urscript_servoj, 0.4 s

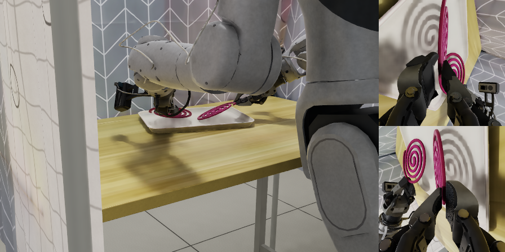R joints -87 -77 80 -97 -13 25 45, 412 -71 55, 50 66 -56, -35 -44 -83, 4. L joints 89 -80 -85 -95 10 24 -38, 443 137 60, 63 -53 -57, 44 -36 82, 3. Camera -545 736 313, 80 -54 -26, -56 -83 0
servoj([-1.5239, -1.3439, 1.3890, -1.6993, -0.2221, 0.4365, 0.7864]) # right
rq_move(247) # right
servoj([1.5454, -1.3977, -1.4753, -1.6604, 0.1692, 0.4108, -0.6596]) # left
rq_move(248) # left

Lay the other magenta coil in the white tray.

servoj([-1.5226, -1.3472, 1.3873, -1.6536, -0.2254, 0.4003, 0.7711]) # right
rq_move(255) # right
servoj([1.5388, -1.4032, -1.4680, -1.6008, 0.1751, 0.3618, -0.6437]) # left
rq_move(255) # left
